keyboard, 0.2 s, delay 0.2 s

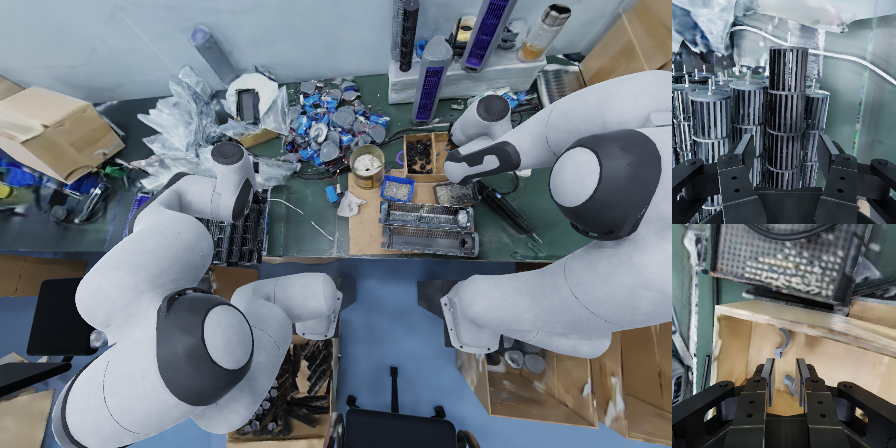R 264 871 476, -1 97 26, 13 26 -96, 18. L -438 762 266, -35 93 -5, 93 35 3, 50. Camera 939, -17 96 23, 98 17 0

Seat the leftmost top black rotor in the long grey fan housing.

R> f3 w1 L> a3 f7
